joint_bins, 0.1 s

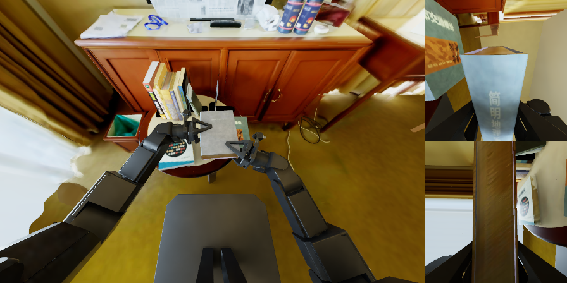R joints 11 14 14 -112 -100 -6 47, 413 -32 182, 42 91 1, 2 0 -100, 45. L joints 13 -23 -26 92 115 1 -60, 487 37 183, 8 -100 0, -4 0 100, 45. Torso joints 175. Base. Camera 218 28 565, 49 -1 -87, 0 -100 1

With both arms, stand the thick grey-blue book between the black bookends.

128 128 128 130 131 140 128 0 128 128 129 131 124 122 129 0 128 128 128 128
